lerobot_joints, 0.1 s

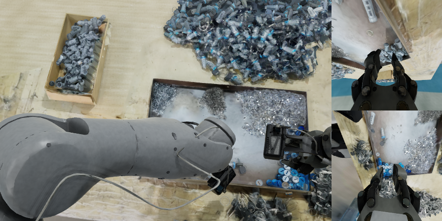R joints 22 -24 -15 -104 1 -46 67, 399 -243 133, 3 34 -94, 100 -10 0, 26. L joints -37 -98 43 -88 5 -39 -45, 383 7 57, 12 18 -98, -82 57 0, 27. Camera 194 18 890, 35 4 -94, 12 -99 0
{"right_j1.pos": 22.2, "right_j2.pos": -24.0, "right_j3.pos": -14.6, "right_j4.pos": -103.9, "right_j5.pos": 0.5, "right_j6.pos": -46.3, "right_j7.pos": 66.8, "right_grip.pos": 21, "left_j1.pos": -36.9, "left_j2.pos": -98.4, "left_j3.pos": 43.4, "left_j4.pos": -87.5, "left_j5.pos": 4.8, "left_j6.pos": -38.8, "left_j7.pos": -44.7, "left_grip.pos": 22}

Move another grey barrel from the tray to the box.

{"right_j1.pos": 22.2, "right_j2.pos": -24.0, "right_j3.pos": -14.6, "right_j4.pos": -103.9, "right_j5.pos": 0.5, "right_j6.pos": -46.3, "right_j7.pos": 66.8, "right_grip.pos": 23, "left_j1.pos": -35.9, "left_j2.pos": -98.8, "left_j3.pos": 43.6, "left_j4.pos": -87.2, "left_j5.pos": 5.4, "left_j6.pos": -38.1, "left_j7.pos": -44.6, "left_grip.pos": 23}
